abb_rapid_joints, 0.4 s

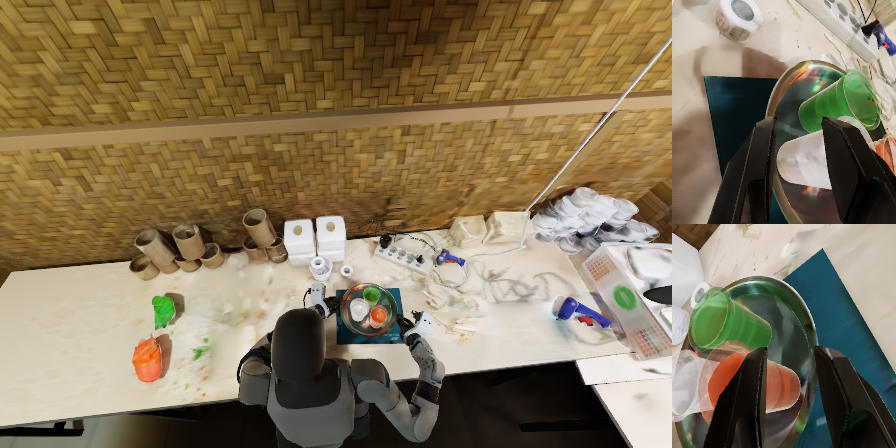R joints 20 -32 -48 -23 93 57 -4, 203 -307 115, 84 8 -54, -31 -74 -60, 25. L joints -44 20 -42 -14 -90 24 48, 293 -86 117, 60 -63 -49, -30 -75 59, 25. Camera -115 -58 1088, 61 -4 -79, -7 -100 -1
T_ROB_R: MoveAbsJ [19.6,-32.2,-48.5,-22.8,93.3,56.7,-3.5], vmax, fine, tool0;
T_ROB_R: g_MoveTo 25.0;
T_ROB_L: MoveAbsJ [-44.3,20.4,-42.3,-14.5,-89.6,23.6,47.6], vmax, fine, tool0;
T_ROB_L: g_MoveTo 25.2;

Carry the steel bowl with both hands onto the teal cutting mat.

Stop;
